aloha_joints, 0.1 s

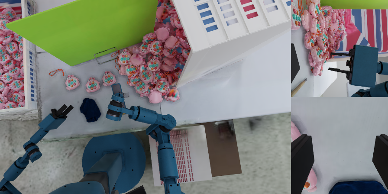R joints 148 -89 35 91 47 -110 -30, 484 -177 138, 16 11 -98, -98 -11 -17, 47. L joints -79 -72 136 -119 -18 8 -75, 451 118 170, 63 -78 1, -1 1 100, 71. Camera 343 -318 1206, 11 -1 -99, -11 -99 0
[-1.372, -1.261, 2.376, -2.069, -0.322, 0.131, -1.316, 0.98, 2.581, -1.547, 0.605, 1.587, 0.812, -1.913, -0.531, 0.66]

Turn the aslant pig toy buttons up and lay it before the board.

[-1.372, -1.261, 2.376, -2.069, -0.322, 0.131, -1.316, 1.00, 2.497, -1.484, 0.724, 1.697, 0.751, -2.023, -0.451, 0.65]
